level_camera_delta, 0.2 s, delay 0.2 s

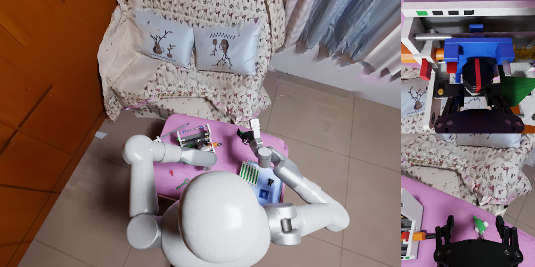R 238 1034 439, -16 57 81, 98 -1 20, 69. L -26 1159 407, -16 81 57, -97 0 -26, 32. Camera 1262, -1 93 37, 100 2 0

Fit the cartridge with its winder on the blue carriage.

R500500500500500500501 L506469473497502500498
